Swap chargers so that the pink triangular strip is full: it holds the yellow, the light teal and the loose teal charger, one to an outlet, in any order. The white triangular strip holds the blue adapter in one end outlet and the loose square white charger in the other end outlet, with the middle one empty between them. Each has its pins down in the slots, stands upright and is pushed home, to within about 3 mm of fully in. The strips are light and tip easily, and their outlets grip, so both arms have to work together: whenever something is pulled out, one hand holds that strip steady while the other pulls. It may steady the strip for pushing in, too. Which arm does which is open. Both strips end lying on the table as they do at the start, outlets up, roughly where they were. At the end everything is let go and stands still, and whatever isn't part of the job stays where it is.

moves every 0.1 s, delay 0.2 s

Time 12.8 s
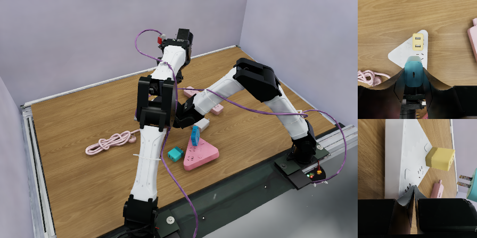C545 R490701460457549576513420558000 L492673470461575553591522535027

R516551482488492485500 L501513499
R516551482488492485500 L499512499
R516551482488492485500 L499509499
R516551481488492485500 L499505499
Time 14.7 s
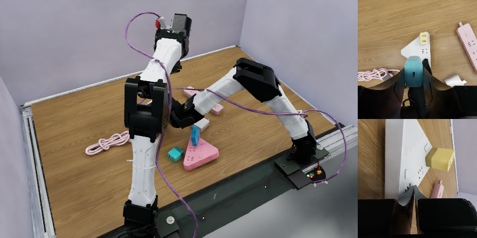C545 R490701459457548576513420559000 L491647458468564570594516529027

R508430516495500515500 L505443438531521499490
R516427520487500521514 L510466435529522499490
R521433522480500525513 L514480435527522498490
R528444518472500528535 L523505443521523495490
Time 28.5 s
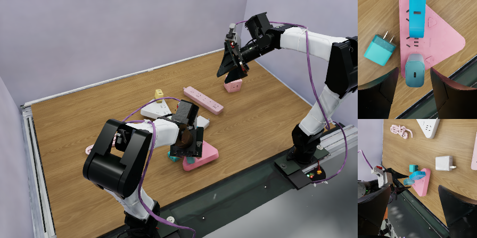C545 R542653456416554499547574548082 L517696400525582551596484478055

R499504493498501498500 L499483502503500499500
R498507487496502496500 L494473497502501500500
R491511487494503490500 L491461490501500500500
R484510491493504486500 L488453484501499501500
R467515504493503479500 L486457478498498504482
R453519520494504473500 L482466472495497507482
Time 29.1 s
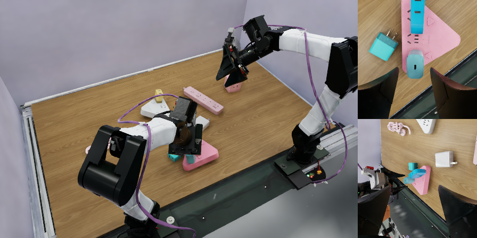C545 R541656453419558497551574544082 L515689399526581553596484478055

R442532521499499469500 L487472482494493516468
R443543512504495466500 L493473493494490522481
R453547489511487466500 L507479514497485531468
R461545472517481467500 L513488530500479538480
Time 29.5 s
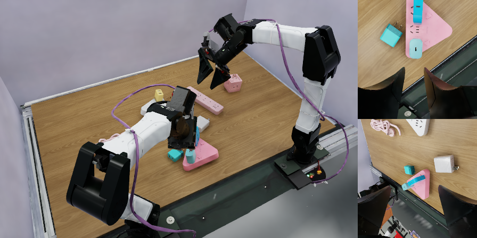C545 R524664457435575491566563542082 L513677395521582553597488480026

R479531453523472471500 L515507536506474543488
R492518444527464476500 L512518537513472545500
R505504442529460482500 L505524533520474542500
R510496446530457487500 L501524533525478538500
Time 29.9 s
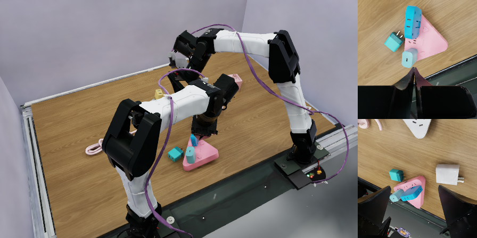C545 R509679445462592489569536563082 L525676404488585551598519491000

R512495458527461492500 L496518532524484529500
R515494466524465496500 L494511531521489521500
R517497482518476498500 L489502519513495515500
R513499494513484501500 L486496508506498513500
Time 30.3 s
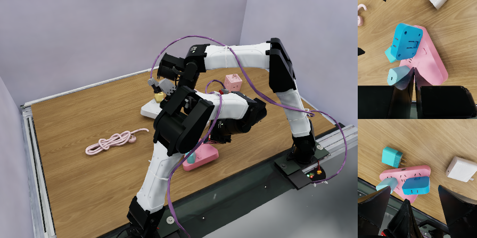C545 R510682423477597497539512591082 L529690413452569555586550512000

R506500504509492502500 L487492502504500511500
R504501507505497501500 L489492501503500509500
R500496507504498502500 L491492502503500508500
R499494506504499503500 L491493501503500508500
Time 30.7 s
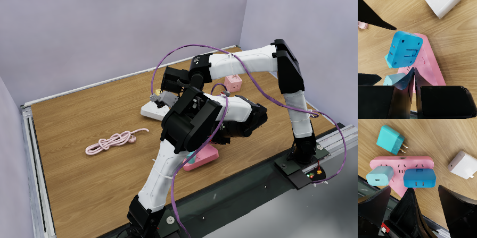C545 R515685418481598501524504597082 L529692415447563557582554517000

R499494505504498502500 L491493501503500508500
R500493505504498502500 L491493501503500508500
R499491505504498502500 L492494502502500507500
R499491505504498502500 L495495502502500505500
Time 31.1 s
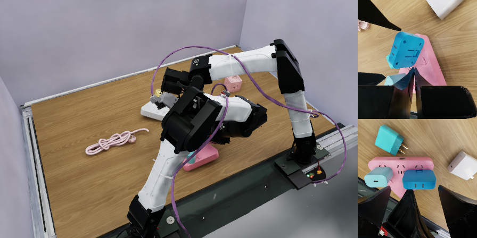C545 R516686418481598501524503597082 L528692415446561557581555517000

R499491504503499502500 L498495502502500503500
R499492504503499502500 L500496501
R499493502 L501498501
R498495501
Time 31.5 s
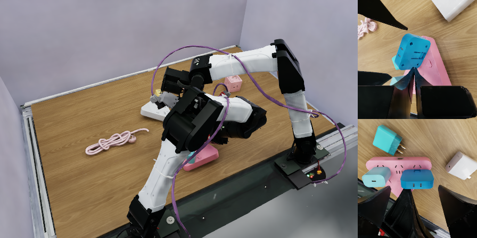C545 R516685419481598503523501597082 L526691416442557558578560519000

R499498500
R499500500
hold
R497504501500501502500 L502509499
